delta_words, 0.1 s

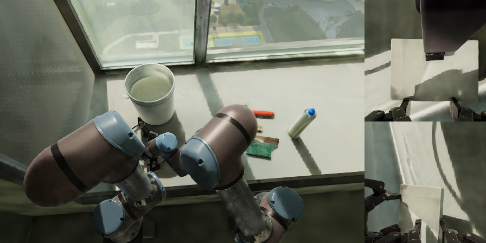R -256 1034 367, -60 79 6, 79 61 -9, 28. L -344 1043 384, -1 100 0, -16 0 -99, 61. Camera 1121, -2 88 48, 100 2 0

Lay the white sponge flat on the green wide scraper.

R right 22 up 10 away 3 ccw 2 open 1 L right 25 up 7 away 1 ccw 1 close 1
